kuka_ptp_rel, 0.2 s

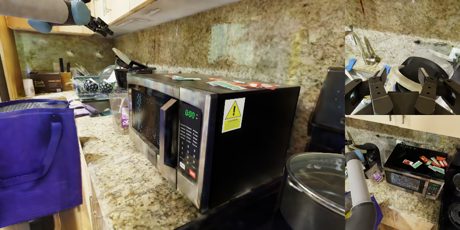R joints -153 -46 42 -145 -113 14, 815 458 459, 88 0 -48, 0 -100 -1, 55. Camera 323 -449 349, 70 66 -28, 69 -72 3

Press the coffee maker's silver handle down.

PTP_REL {A1 0.00, A2 -0.07, A3 0.08, A4 0.04, A5 0.03, A6 0.10}
GRIP(55.1)
